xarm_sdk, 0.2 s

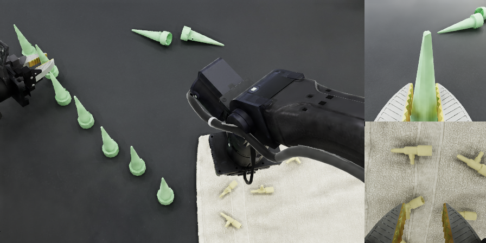R 248 -94 77, 12 0 -99, 14 -99 2, 27. L 497 276 63, 69 -68 -23, -70 -71 -1, 17. Camera -15 1 716, 48 0 -88, -4 -100 -2
right.set_servo_cartesian([248.2, -94.5, 77.2, 178.8, -6.9, 8.3])
right.set_gripper_position(257)
left.set_servo_cartesian([496.9, 275.8, 62.5, -178.5, -76.6, -46.3])
left.set_gripper_position(159)

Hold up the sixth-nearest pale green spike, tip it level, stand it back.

right.set_servo_cartesian([276.0, -104.0, 74.9, 176.3, -9.3, -7.0])
right.set_gripper_position(268)
left.set_servo_cartesian([496.7, 285.5, 45.9, -182.1, -75.5, -41.4])
left.set_gripper_position(0)
